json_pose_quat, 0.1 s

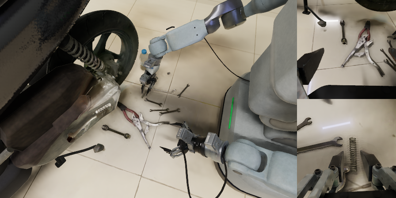R 483 -79 20, 10 49 -87, 98 -20 0, 30. L 295 200 244, 81 -13 -57, -13 -99 4, 101. Camera 297 408 956, 14 -43 -89, -95 -31 0
{"right": {"position": [0.483, -0.079, 0.020], "rotation": [0.164, -0.749, -0.610, -0.198], "gripper": 0.030}, "left": {"position": [0.295, 0.200, 0.244], "rotation": [0.048, 0.885, -0.049, 0.460], "gripper": 0.101}}

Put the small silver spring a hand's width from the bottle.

{"right": {"position": [0.485, -0.080, 0.013], "rotation": [0.162, -0.750, -0.609, -0.198], "gripper": 0.029}}
